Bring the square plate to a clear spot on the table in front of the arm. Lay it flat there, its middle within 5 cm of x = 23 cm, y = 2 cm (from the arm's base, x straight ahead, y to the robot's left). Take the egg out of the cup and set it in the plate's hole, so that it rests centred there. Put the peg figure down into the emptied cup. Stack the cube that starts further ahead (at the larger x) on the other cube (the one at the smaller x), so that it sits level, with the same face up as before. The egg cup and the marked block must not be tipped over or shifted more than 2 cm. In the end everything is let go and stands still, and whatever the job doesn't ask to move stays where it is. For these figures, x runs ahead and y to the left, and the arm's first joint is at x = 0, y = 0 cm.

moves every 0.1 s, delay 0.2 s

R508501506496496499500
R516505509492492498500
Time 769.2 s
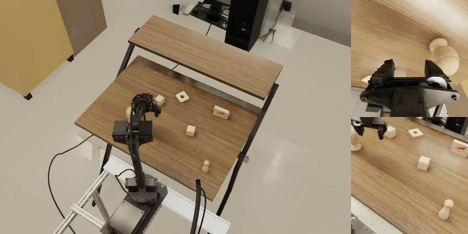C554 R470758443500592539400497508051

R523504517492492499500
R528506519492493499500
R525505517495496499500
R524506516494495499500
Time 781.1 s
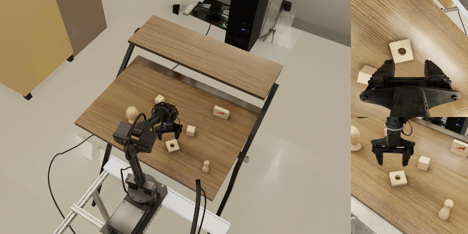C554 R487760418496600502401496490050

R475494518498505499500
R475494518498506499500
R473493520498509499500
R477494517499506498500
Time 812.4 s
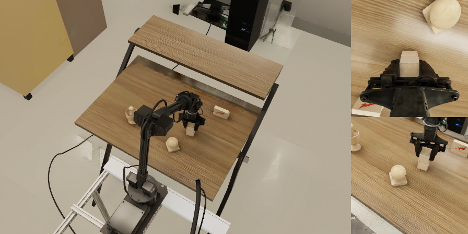C554 R511765430500600500404500528030

R501487501501500499509
R500487500
R500478501
R500469500
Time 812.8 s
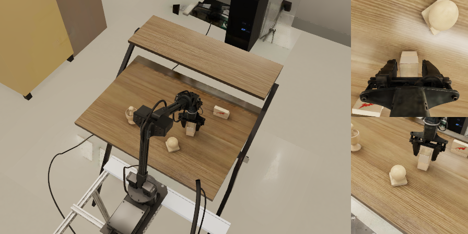C554 R511763430499600499404500528041

R501469500
R502474500501500498500
R501487501501500499500
R500497502
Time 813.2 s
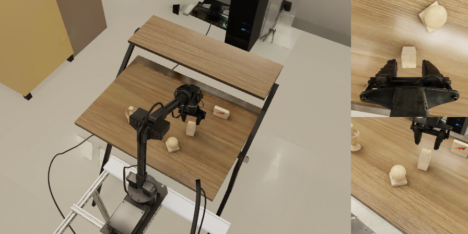C554 R511753430499600499404499528042

hold
hold
hold
hold
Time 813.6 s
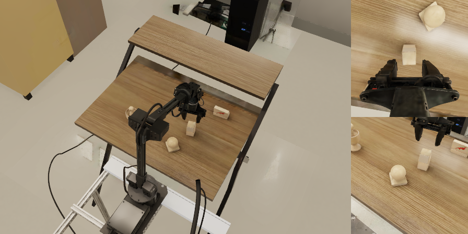C554 R511751430500600500404500528042

hold
hold
hold
hold
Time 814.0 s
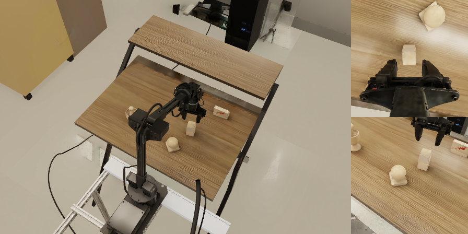C554 R511751430500600500404500528042

hold
hold
hold
hold
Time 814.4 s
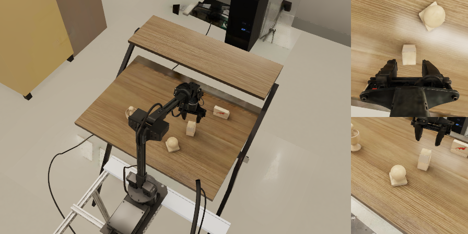C554 R511751430500600500404500528042

hold
hold
hold
hold
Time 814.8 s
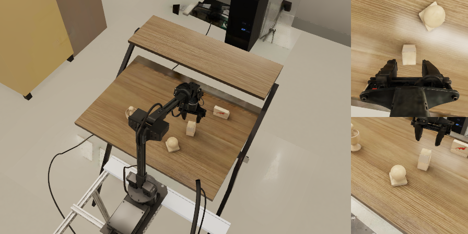C554 R511751430500600500404500528042

done
